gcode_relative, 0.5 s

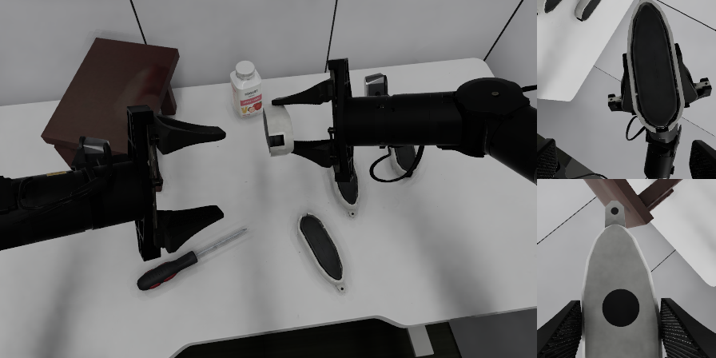R 342 -29 302, 33 88 -33, -65 -4 -76, 49. L 257 66 334, 31 -89 -33, 50 -14 85, 87. Camera 29 29 693, 52 -6 -86, -11 -99 0

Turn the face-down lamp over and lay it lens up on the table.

T1 G91 G1 X-12.4 Y-3.2 Z-8.4 A0.8 B0.1 C-1.0 S35.5
T2 G91 G1 X8.9 Y-12.8 Z4.7 A-3.8 B4.3 C0.5 S86.8
